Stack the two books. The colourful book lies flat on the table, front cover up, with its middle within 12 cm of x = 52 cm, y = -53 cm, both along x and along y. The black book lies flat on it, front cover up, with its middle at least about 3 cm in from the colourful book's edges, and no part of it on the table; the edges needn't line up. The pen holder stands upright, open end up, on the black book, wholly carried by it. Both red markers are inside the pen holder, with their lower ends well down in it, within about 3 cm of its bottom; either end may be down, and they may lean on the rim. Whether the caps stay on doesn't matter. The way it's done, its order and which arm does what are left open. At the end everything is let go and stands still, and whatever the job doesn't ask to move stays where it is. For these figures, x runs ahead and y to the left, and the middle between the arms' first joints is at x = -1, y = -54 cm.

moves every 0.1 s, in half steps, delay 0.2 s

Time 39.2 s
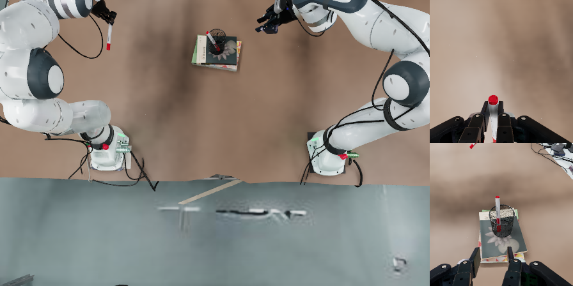C577 R547747438430571513518500598039e632649331 L389755451509598518589500455014e377648328

L595476505518552483490
L595476505517552480490
L599478505516552479490
L601478510515554476490
L605482511510554476490
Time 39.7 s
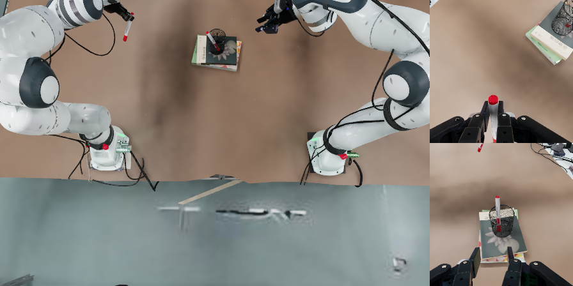C577 R547747438430571513518500598039e632649331 L415749452534591524556500417014e375648327

L610478511509552475490
L621478512505552473490
L625482512503554472490
L631486513501550473490
L637486514500546475490
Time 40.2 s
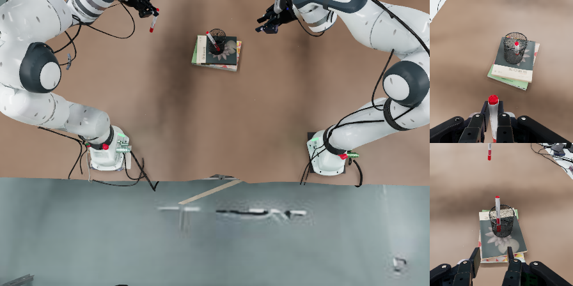C577 R547747438430571513518500598039e632649331 L446744453561579505509499400014e377649341

L632490511499530484490
L621496514499514493490
L586500509
L562500508
L521502507
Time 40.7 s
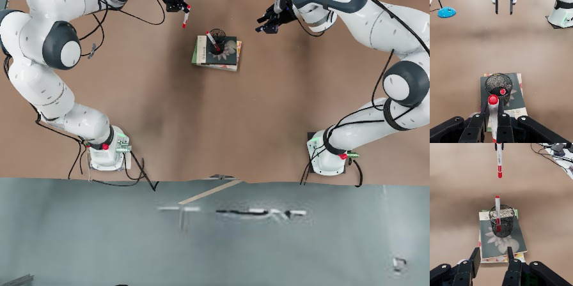C577 R547747438430571513518500598039e632649331 L478743454570571489485499401014e385654358

L504502505
L496500503
hold
hold
hold
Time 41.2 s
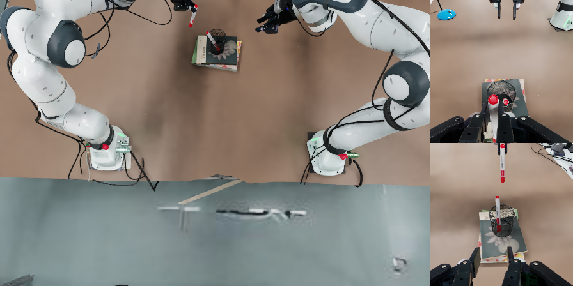C577 R547747438430571513518500598039e632649331 L480743455570571489485499401014e388656361

L524500497
L550500495
L595500491
L616502491
L617520492
L605536494
L555566499
